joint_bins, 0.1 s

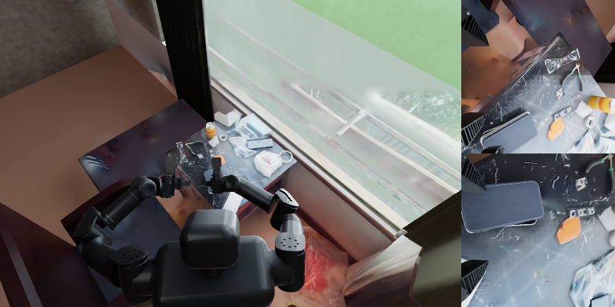R joints -52 -16 66 -74 -102 33 -65, 542 -24 66, 46 -1 -89, 0 -100 1, 87. L joints -50 50 -58 -105 105 44 55, 526 176 157, 56 -10 -82, -18 -98 0, 87. Camera -170 -42 1420, 55 -3 -83, -7 -100 0

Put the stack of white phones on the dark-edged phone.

140 122 126 112 128 104 111 248 128 128 128 128 128 128 128 237
